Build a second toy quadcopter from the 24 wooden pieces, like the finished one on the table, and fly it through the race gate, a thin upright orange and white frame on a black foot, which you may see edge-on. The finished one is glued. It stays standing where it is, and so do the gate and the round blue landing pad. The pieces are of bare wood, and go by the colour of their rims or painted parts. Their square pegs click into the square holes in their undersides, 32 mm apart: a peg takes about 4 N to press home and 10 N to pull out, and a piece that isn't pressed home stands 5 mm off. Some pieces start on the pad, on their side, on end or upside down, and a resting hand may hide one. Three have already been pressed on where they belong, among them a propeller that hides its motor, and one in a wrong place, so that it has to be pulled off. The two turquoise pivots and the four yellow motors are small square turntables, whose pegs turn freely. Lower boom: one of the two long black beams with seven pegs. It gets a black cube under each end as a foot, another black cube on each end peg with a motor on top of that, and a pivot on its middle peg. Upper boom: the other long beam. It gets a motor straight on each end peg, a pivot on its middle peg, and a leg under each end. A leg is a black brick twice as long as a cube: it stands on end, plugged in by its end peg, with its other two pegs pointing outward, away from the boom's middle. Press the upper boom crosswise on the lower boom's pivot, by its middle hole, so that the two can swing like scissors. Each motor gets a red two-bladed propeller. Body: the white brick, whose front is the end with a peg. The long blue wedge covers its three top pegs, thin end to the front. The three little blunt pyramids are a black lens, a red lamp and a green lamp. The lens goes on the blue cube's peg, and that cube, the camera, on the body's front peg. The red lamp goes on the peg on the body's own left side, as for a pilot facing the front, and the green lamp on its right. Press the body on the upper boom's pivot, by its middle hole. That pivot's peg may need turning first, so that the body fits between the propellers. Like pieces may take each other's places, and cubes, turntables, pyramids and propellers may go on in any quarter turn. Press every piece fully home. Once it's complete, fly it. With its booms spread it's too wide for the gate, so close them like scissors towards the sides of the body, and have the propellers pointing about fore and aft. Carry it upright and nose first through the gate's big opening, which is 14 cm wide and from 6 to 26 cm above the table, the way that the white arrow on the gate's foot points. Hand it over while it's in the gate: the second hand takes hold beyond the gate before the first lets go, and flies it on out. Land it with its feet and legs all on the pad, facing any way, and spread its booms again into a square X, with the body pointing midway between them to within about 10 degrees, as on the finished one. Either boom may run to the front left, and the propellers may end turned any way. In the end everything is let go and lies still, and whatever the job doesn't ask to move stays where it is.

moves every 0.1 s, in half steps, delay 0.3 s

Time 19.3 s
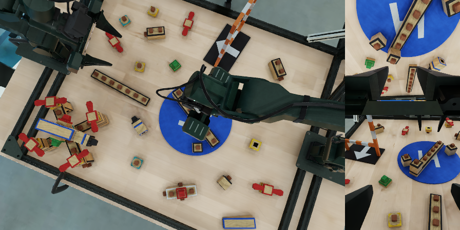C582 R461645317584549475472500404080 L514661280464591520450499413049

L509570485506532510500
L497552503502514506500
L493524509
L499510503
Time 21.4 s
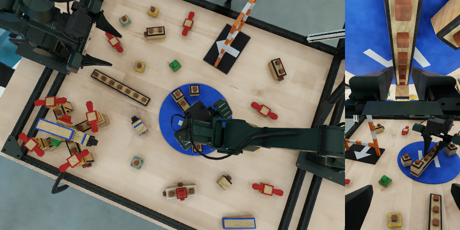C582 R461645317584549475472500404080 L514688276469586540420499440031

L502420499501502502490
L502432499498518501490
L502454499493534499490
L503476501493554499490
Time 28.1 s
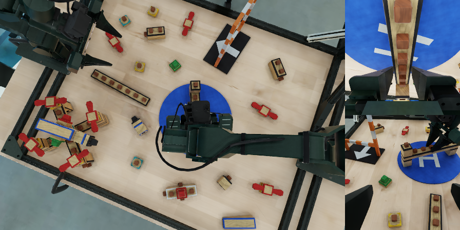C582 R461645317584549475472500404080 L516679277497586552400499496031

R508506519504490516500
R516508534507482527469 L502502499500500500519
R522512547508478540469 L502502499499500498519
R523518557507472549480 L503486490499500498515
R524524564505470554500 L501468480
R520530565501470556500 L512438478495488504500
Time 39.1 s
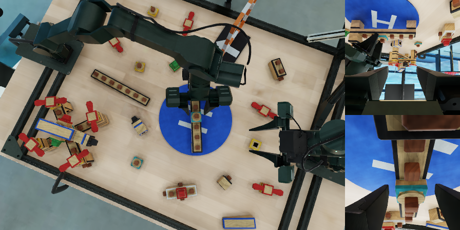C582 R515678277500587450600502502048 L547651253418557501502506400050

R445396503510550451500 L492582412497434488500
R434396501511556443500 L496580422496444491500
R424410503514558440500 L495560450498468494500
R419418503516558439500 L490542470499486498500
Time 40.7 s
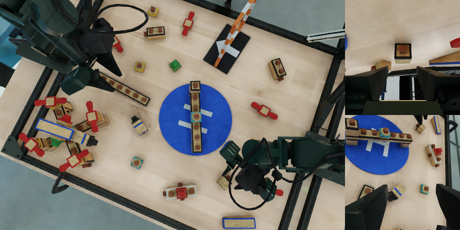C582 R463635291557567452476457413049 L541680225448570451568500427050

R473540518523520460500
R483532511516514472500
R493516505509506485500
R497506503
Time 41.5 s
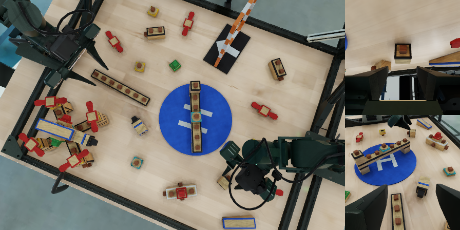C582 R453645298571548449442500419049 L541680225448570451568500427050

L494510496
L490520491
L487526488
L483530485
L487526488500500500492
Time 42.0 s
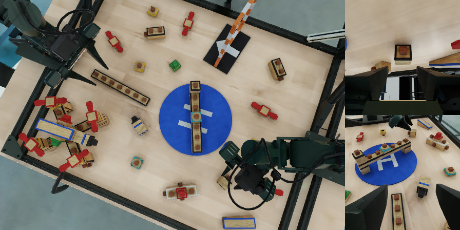C582 R453645298572548449442500418049 L540681224448570451569500427050

L490520491500500500492
L494510496500500500474
L497502499500500500478
L500498500498500501487
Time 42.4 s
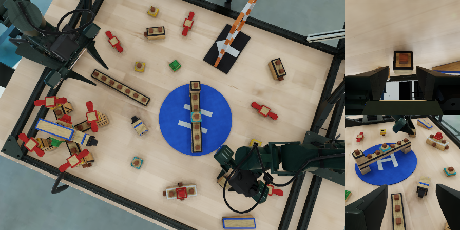C582 R453645298572548449442500418049 L538687222448571452569500427045

L498498501501500502490
L499500498500500500490
L499500498500500500490
L498484501
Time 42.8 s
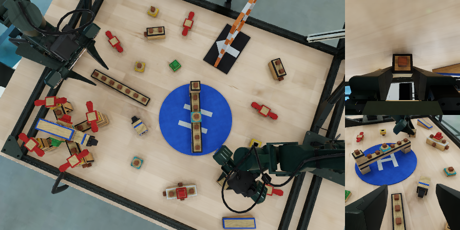C582 R453645298572548449442500418049 L537688222448571451569500427031

L496468502
L483462511514500497490
L470466521526500489490
L456464535545498484490
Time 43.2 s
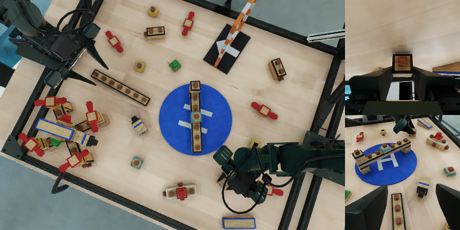C582 R453645298572548449442500418049 L537687222448570452568500427031

L454464545556494479490
L466462553567488473490
L471460557570484469490
L480462558571478467490
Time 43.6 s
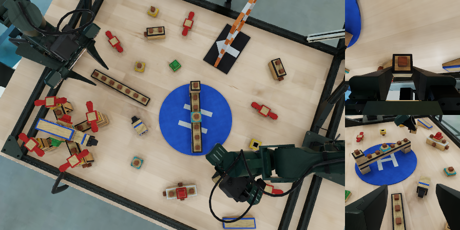C582 R453645298572548449442500418049 L531679226455583467570510429031

L486464560573474466490
L486470555572468464490
L483476553569466463490
L480488547568464459490
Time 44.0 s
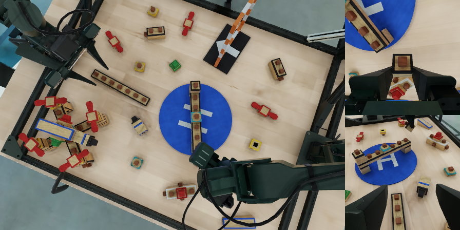C582 R453645298571548449442500418049 L525671238476597507582524448031

L474490541564462461490
L474496530555466465490
L473498520546470470490
L482512509529480482490
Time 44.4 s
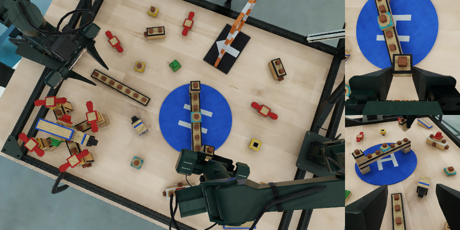C582 R453645298571548449442500418049 L522667248494587548596518480031

L491526504517490489490
L496518502507496495490
L499508503
hold
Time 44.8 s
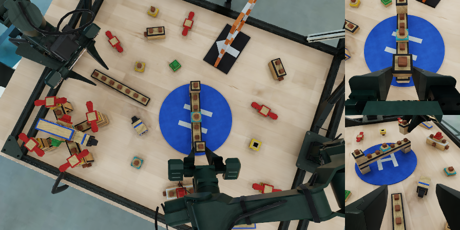C582 R453645298571548449442500418049 L518669251497572570600502501031

hold
hold
hold
L502510499
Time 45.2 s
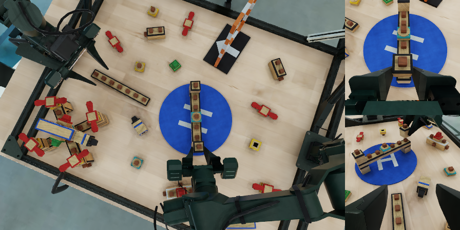C582 R453645298571548449442500418049 L517671251497571571600501502031

L502520495504500498490
L500518496
L501510497
L498506501
L500506500
L501506502
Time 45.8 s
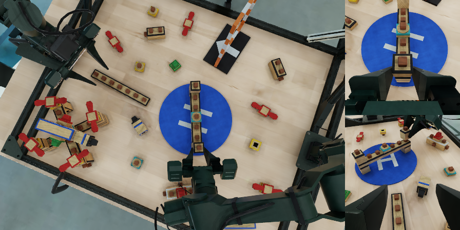C582 R453645298571548449442500418049 L517673251498570572600501502031

L500506500
L499504498
L498502496
L501504497
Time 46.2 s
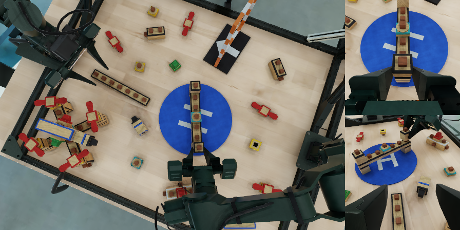C582 R453645298571548449442500418049 L517674251498570572600501502031

L504502498
L503502503
L500500504
L496500502
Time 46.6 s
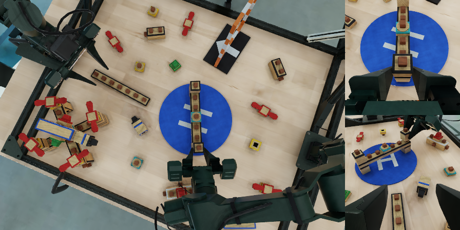C582 R453645298571548449442500418049 L518675251498569572600501502031

L496502500
L497506497
L499510498
L501512497
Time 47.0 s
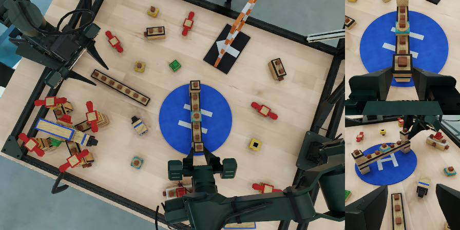C582 R453645298571548449442500418049 L517675251498570572600501502031

L502512499497500499490
L502512499
L502512499
L501508497
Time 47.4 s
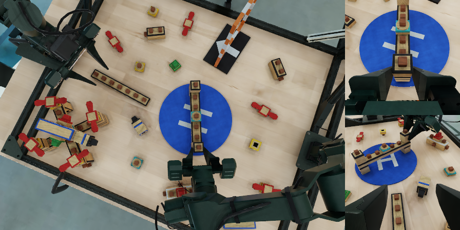C582 R453645298571548449442500418049 L517676251498569572600501502031

L502506499
L502506499
L504508498
L500500500
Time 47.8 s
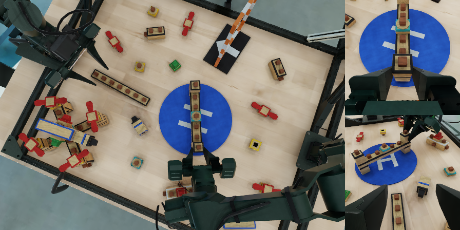C582 R453645298571548449442500418049 L517677251497569572600501503031

L501494502502500499490
hold
hold
hold
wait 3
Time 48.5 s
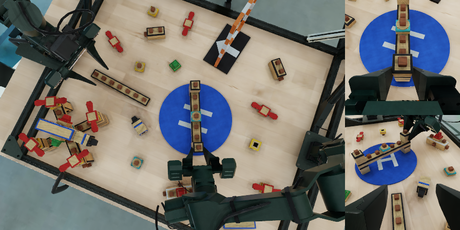C582 R452645298571548449442500418049 L517676251497569572600501503031

L500502500499502498490
L500504500498500494490
L499508498
L504512498497500499490
L504514500
L504514500498502496490
L502510499
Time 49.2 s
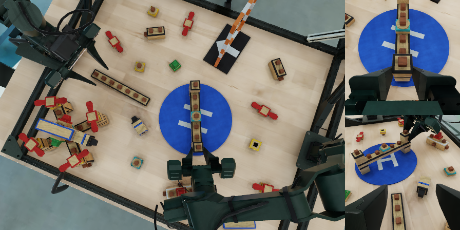C582 R452645298571548449442500418049 L517677251499570572600499503031

L502508499
L504506498
L504508498
L501500502500500500490
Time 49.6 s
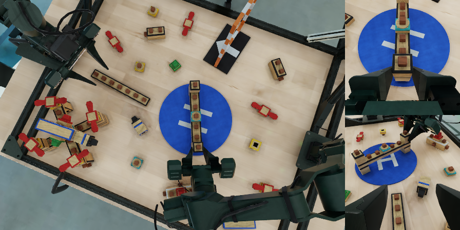C582 R452645298571548449442500418049 L517677251499570572600499502031

L500492504503500501490
L501496502
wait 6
R512506508501494502500
R524512516503490503500
R544524534507482506500 L500500500500500500519
R558534547507474508500 L500500500500500500519
R565544569508468510500 L500480500500500500515
R563550580509466511500 L500460500
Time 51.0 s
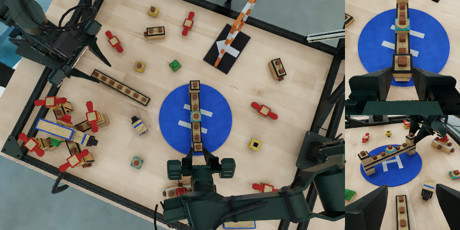C582 R456645300574548453447500415049 L517677251499570572600499502033

R557556591508466514500 L512436508490514517500
R549560594504466516500 L523424519481526534500
R537562606502466514500 L535428527474538547500
R527562608502466514500 L542436528470542553500
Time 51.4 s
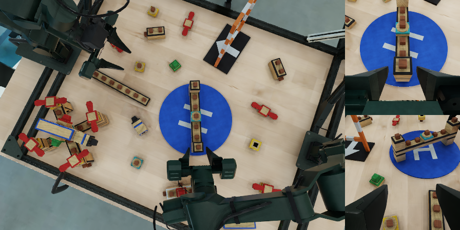C582 R468655315578557474467502406049 L518672251499571571600501501050

R514566613500466515500 L547448526467544557500
R505568612499466513500 L548454523467544557500
R501566592498472512500 L549460519465544557500
R501560571497480510500 L550464516465544557500
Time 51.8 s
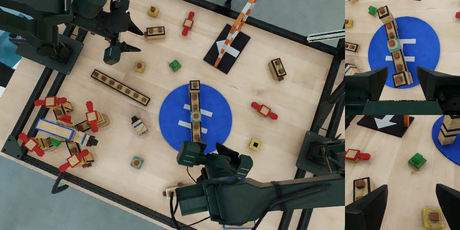C582 R475667336575566493490501401049 L525659256491581558592529473050

R506544536498490505500 L549468514463542556500
R512534513 L550472512463540556500
R508518499 L548476506463540556500
R503506501 L547478504461540559500
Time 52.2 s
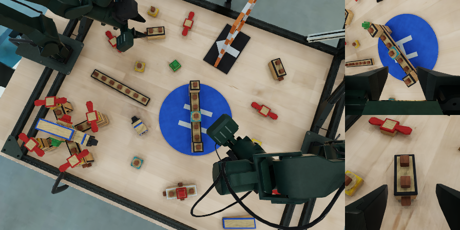C582 R476679352570571505508500400049 L534651260473586543561549438050

L546482501461536557500
L543486500459532558500
L540488497460530560500
L537494496461528557500
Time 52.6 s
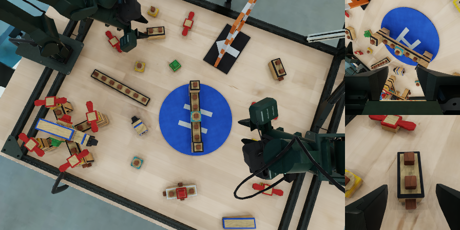C582 R477682353570571505507500400049 L542646261453582532526548416050

L529498492463522552500
L525502492466518549500
L517504493474512537500
L511504495483508527500
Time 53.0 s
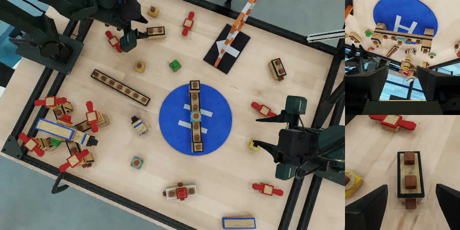C582 R477682353570571505507500400049 L551643260426563524487521403050

L504500498492504512500
hold
hold
hold
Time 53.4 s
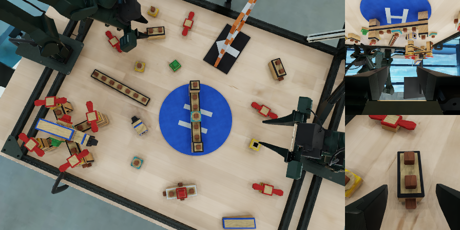C582 R477682353570571505507500400049 L554643259415548521476501403050

hold
R506510500
R512520502
R516528502
R519530503
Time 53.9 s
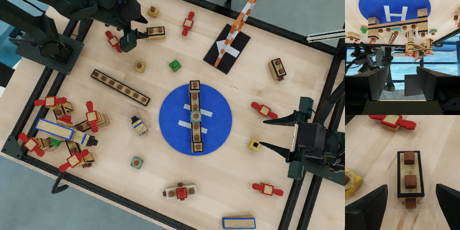C582 R477682353570571505507500400049 L554643259414547521476500403050

R518526501500498500492
R516520502500498500492
R509510501500500500474
R504502500500500500478
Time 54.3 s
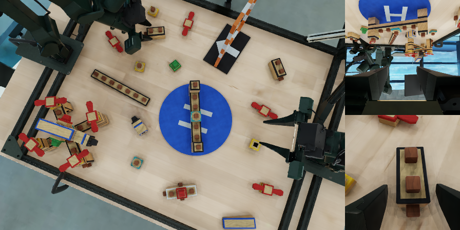C582 R480688353570571505508500400048 L554643259414547521476500403050

R502500499500500500486
R500500500500500500490
R500500500500500500490
R501498502500500500490
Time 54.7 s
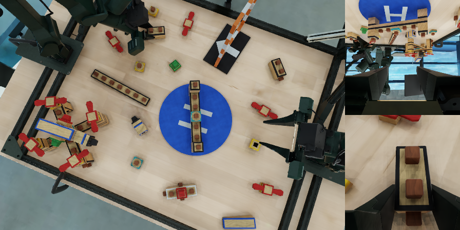C582 R481690354570572506509500400031 L554643259414547521476500403050

R500486500
R502472499
R507464484513514501490
R510462472526528505490
R512470454541544509490
R511474443549554510490
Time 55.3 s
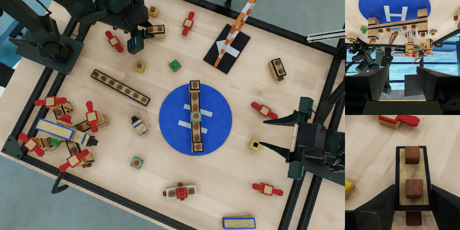C582 R481688354569572506509500400031 L554643259414547521476500403050

R511478437553558508490
R508478436553560508490
R507480437553560508490
R503480438552558507490
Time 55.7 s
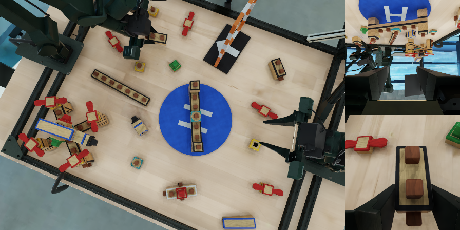C582 R484681344567574504475528407031 L554643259414547521476500403050

R503482438554560506490
R504480440554560504490
R507480439554560504490
R507482439553560502490
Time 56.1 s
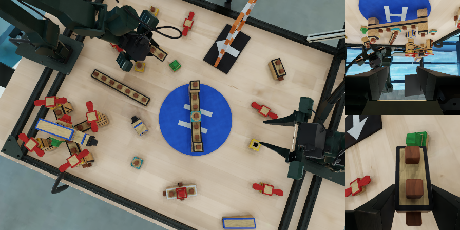C582 R485677331565576504440554441031 L554643259414547521476500403050

R511482437553560502490
R512484439553560502490
R517486435555560501490
R520488433554558500490
